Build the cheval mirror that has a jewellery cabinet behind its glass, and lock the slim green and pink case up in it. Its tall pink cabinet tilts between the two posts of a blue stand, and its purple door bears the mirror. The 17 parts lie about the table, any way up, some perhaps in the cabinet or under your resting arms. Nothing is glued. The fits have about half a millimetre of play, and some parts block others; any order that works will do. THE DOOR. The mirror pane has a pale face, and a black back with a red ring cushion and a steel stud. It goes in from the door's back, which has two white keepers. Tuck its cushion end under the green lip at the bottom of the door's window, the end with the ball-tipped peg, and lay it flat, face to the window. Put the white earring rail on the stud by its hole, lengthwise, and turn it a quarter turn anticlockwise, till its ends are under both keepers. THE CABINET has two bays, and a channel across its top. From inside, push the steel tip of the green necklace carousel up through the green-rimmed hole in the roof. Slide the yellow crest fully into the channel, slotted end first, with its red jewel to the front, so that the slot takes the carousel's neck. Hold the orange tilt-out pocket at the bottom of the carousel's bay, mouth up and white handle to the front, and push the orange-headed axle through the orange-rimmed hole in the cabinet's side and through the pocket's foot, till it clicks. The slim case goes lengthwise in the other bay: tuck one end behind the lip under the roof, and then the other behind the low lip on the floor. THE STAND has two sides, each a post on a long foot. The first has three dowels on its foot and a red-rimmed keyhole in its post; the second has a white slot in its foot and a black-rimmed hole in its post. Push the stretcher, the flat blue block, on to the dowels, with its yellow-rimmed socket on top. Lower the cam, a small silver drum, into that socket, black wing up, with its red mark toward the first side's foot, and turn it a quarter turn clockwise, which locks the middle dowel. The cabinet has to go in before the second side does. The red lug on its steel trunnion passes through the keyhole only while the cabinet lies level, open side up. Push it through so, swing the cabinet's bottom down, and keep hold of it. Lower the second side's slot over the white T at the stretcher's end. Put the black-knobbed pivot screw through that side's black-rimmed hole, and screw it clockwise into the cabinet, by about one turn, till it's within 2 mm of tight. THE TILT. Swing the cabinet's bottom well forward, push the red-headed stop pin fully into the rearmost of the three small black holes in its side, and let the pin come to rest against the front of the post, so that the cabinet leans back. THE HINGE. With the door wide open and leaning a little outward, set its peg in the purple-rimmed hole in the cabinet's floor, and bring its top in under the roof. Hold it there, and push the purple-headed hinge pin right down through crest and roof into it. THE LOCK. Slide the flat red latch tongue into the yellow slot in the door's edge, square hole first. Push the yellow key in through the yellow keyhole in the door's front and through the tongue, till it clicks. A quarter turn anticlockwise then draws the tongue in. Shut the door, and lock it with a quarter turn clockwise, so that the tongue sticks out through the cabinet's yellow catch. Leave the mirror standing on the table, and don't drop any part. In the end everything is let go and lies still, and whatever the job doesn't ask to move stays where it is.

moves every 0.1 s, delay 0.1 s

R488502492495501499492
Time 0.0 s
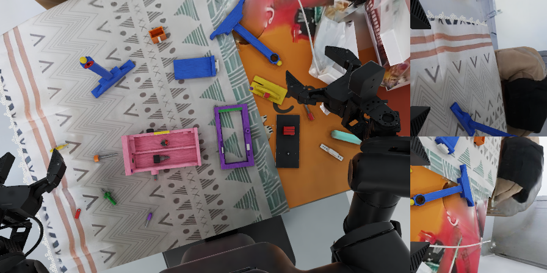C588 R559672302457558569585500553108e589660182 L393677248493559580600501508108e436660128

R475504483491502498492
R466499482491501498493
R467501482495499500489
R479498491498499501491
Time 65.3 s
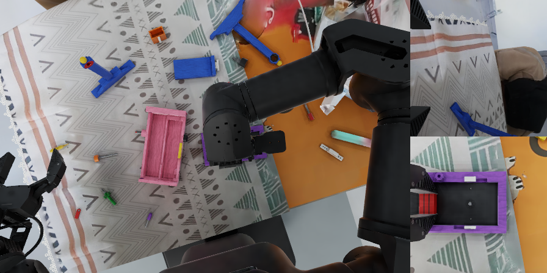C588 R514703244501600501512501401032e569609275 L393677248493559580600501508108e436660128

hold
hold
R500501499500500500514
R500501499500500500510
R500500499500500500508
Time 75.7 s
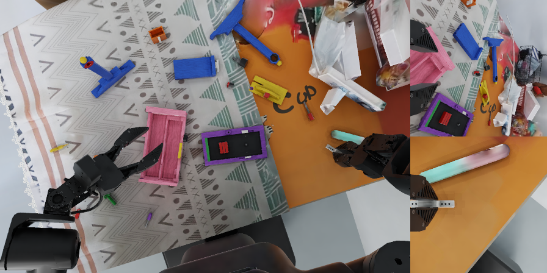C588 R595695240501600500445500417010e635576207 L471677252565555552563499423049e408653139

L536508494499514503500
L534508494499513503500
L533509493499513503500
L534510493499514504500
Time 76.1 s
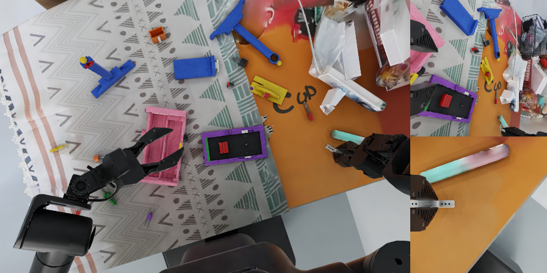C588 R595695240501600500445500417010e635576207 L485681250571559539548500412049e405654151

L531511493499513504500
L531511493499513504500
L530513492498513505500
L528512492499512504500
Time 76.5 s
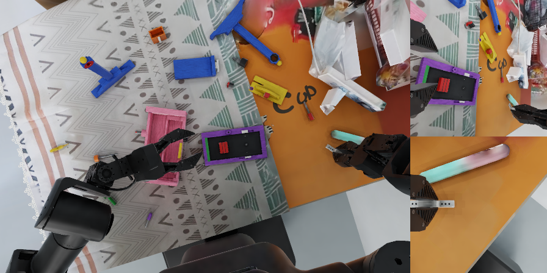C588 R595695240501600500445500417010e635576207 L497686247573564524531501405049e404656163

L517507496500507502500
L513507496499505502500
L513508496499505503500
L513508495499506503500
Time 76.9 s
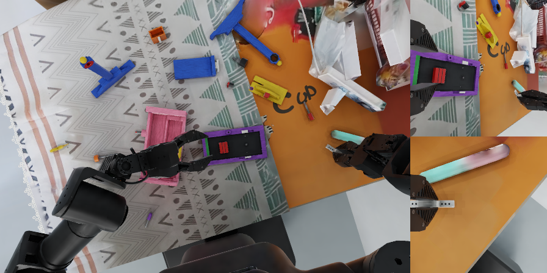C588 R595695240501600500445500417010e635576207 L504689245572567517522501402049e406657171

L510507496499505502500
L508506498499504501500
L507505498500503501500
L506504499500503501500
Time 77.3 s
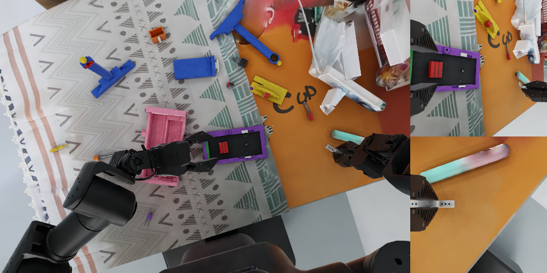C588 R595695240501600500445500417010e635576207 L507692244571569512516501401049e407658175

L506503498500503501500
L506503499500502502500
L506503498499502501500
L504502498
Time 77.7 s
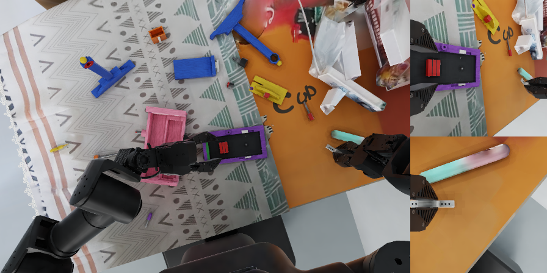C588 R595695240501600500445500417010e635576207 L510693243571570510513500401049e408658177

hold
hold
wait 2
L507506501
L512510503
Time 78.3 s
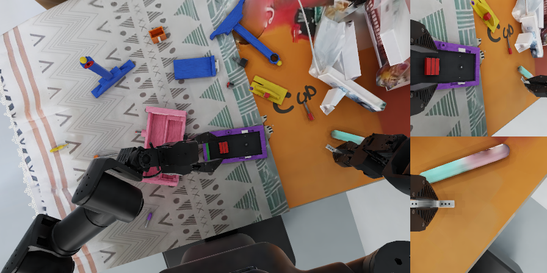C588 R595695240501600500445500417010e635576207 L511694243571570509513500401049e409659178

L513511503
L507507502
L505506501501500501500
L505506502
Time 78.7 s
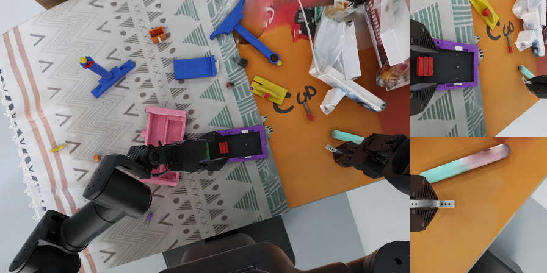C588 R595695240501600500445500417010e635576207 L514697244570570509513500401049e412660180

L506506501
L504505502
L504504502
L504504502
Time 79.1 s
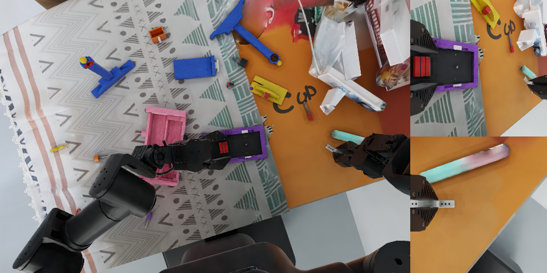C588 R595695240501600500445500417010e635576207 L517699244570570509512501401049e413661180

L505505502
L504504501
L502502501
hold
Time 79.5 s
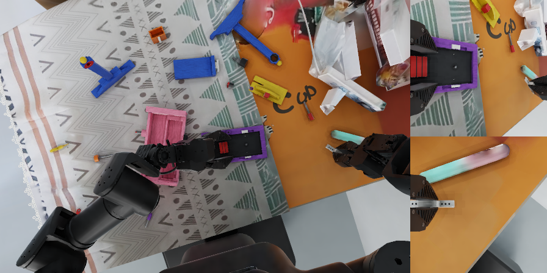C588 R595695240501600500445500417010e635576207 L518701244570570509512501401049e414662181

L500500501500500500460
L500500501500500500460
L500500501500500500460
L499500500500500500469
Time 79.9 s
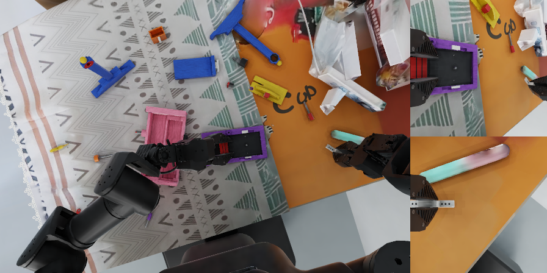C588 R595695240501600500445500417010e635577207 L518701245570570509512501401031e415662181

L499500500500500500469
L500500500500500500469
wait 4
R485501501500496500490
R470502503500491500490
R461502505500488501490
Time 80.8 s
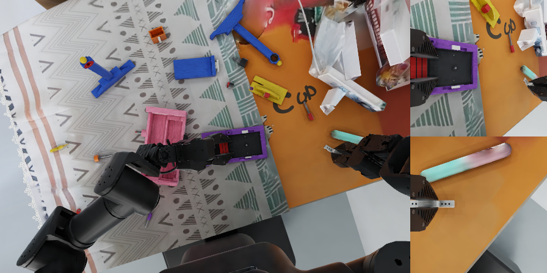C588 R590695240501600500449500414010e635580212 L518701245570570509512501401031e415662181

R462501506501488501490
R462501506501488501490e491523542
R463502505500488501490
R464503503499488501490
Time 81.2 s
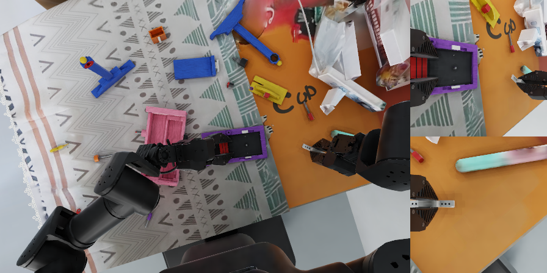C588 R576696242501600501464501407010e631591229 L518701245570570509512501401031e415662181

R462502504500489501490
R463502504500489501490
R462503504500489502490
R462503505500489502490
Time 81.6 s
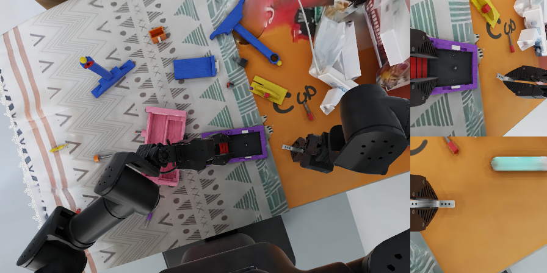C588 R561696243500600501479501402010e622604244 L518701245570570509512501401031e415662181

R463502503500489501490
R463502503500489500490
R464502502500488500490
R467502503500489501490
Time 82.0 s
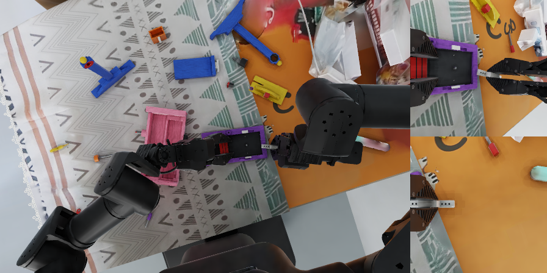C588 R547697244499600501495501400010e610612256 L518701245570570509512501401031e415662181

R479502502500493500490
R483501502500495500490e480493517
R483501501500495500490e479491516
R483500505501495500490
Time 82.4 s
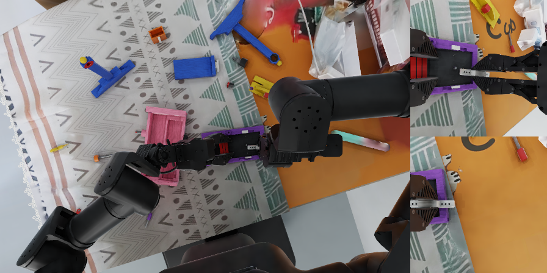C588 R538697245498600501504501400010e600613264 L518701245570570509512501401031e415662181

R486501502500496500490
R489501501500496500490
R491501500500497500490e488490509
R492501500500498500490e490487509
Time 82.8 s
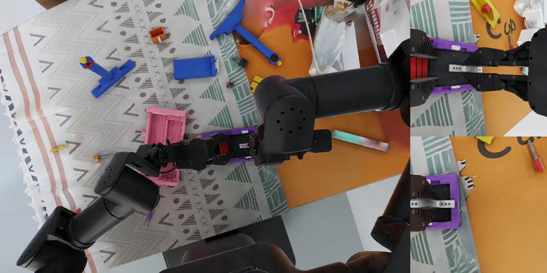C588 R534698245498600500508500400010e594612267 L518701245570570509512501401031e415662181

R493499503501497500490
R493500501500497500490
R493501501
R495501501501498500490e492488506
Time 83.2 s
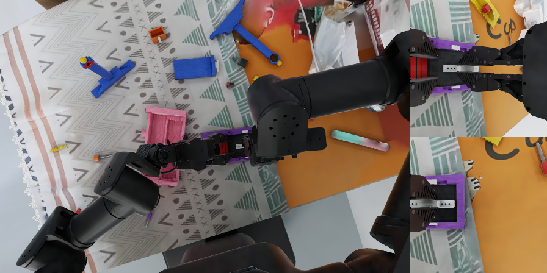C588 R531697246498600500511501401010e591609270 L518701245570570509512501401031e415662181

R497500501e495488505
hold
hold
hold
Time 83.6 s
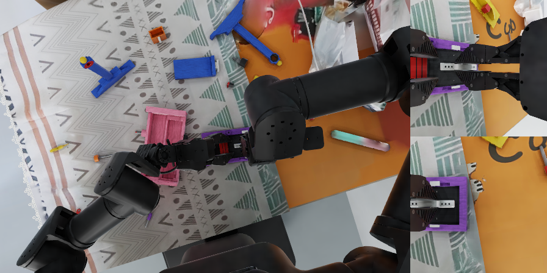C588 R531698246498600501513501401010e589607271 L518701245570570509512501401032e415662181

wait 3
R500503499
R500506499
R500507499499500499490
R500507498e495492504
R501505500e496491503
R502501502
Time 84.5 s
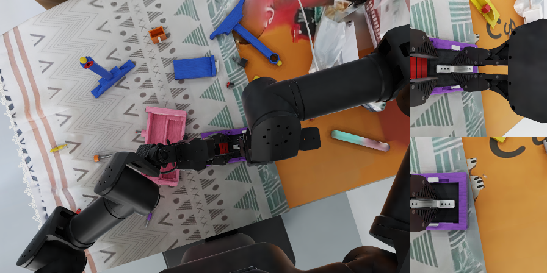C588 R531700245499600500513500401010e588607271 L518701245570570509512501401031e415662181

R500500500
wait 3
R500502500
R500504500
R500506500
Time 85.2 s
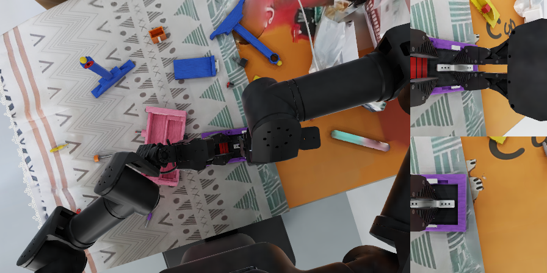C588 R531701246499600501513501401010e588605272 L518701245570570509512501401031e415662181

R500506500e497493502
R500504500e497491503
hold
hold
